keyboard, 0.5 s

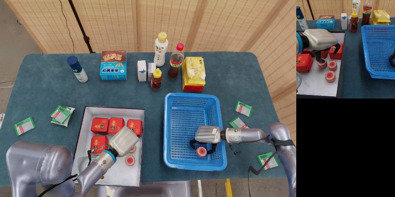R 260 808 114, -15 71 -69, -91 17 37, 53, tips -20 86 121, -36 131 136, -34 80 85, -48 80 71, -62 79 58. L -68 747 127, 3 100 4, 71 -5 71, 48, tips -6 87 124, 8 128 142, 19 78 94, 34 77 79, 51 79 68. Camera 831, 2 91 42, 100 -2 0

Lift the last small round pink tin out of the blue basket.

R> z7 L> a1 r11 z6
